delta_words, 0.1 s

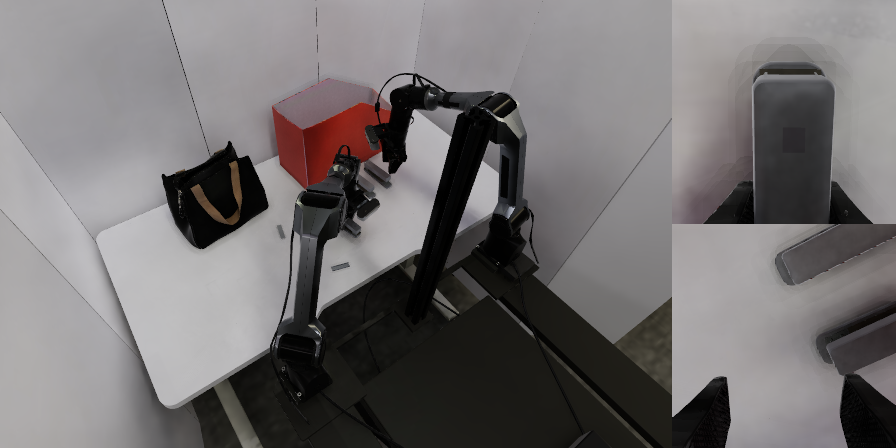R 159 867 934, -9 99 -11, -22 9 97, 48. L 25 961 786, -2 100 -4, -69 -4 -72, 27. Camera 992, 0 78 63, 100 0 0

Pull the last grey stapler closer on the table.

R tipaway 0 L up 15 near 1 ccw 34 close 27
